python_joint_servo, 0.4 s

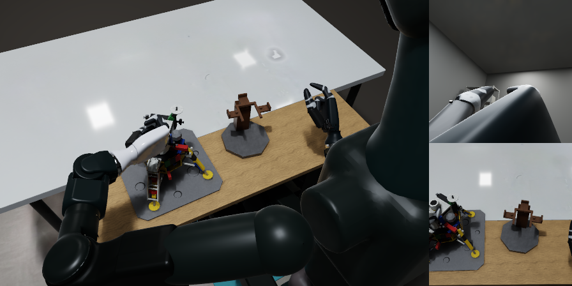R joints -3 -13 25 -12 -21 -10 -51, 387 -171 255, 62 34 70, 36 -92 13, 18, tips -31 62 213, -23 98 206, -28 67 143, -46 80 131, -69 89 130. L joints -40 64 -46 11 126 15 61, 479 238 209, 78 -52 -35, -54 -84 5, 28, tips 7 69 218, 1 117 214, 16 73 153, 34 84 140, 58 94 142. Camera -140 383 901, 56 -28 -78, -45 -89 0
right.servo_j([-0.055, -0.222, 0.443, -0.211, -0.358, -0.179, -0.892])
right.gripper.move(0.018)
right.move_thumb(-0.031, 0.062, 0.213)
right.move_index(-0.023, 0.098, 0.206)
right.move_middle(-0.028, 0.067, 0.143)
right.move_ring(-0.046, 0.080, 0.131)
right.move_little(-0.069, 0.089, 0.130)
left.servo_j([-0.691, 1.109, -0.802, 0.191, 2.198, 0.270, 1.065])
left.gripper.move(0.028)
left.move_thumb(0.007, 0.069, 0.218)
left.move_index(0.001, 0.117, 0.214)
left.move_middle(0.016, 0.073, 0.153)
left.move_ring(0.034, 0.084, 0.140)
left.move_little(0.058, 0.094, 0.142)

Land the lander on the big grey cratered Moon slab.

right.gripper.move(0.023)
right.move_thumb(-0.031, 0.063, 0.213)
left.servo_j([-0.688, 1.102, -0.806, 0.199, 2.203, 0.270, 1.069])
left.gripper.move(0.000)
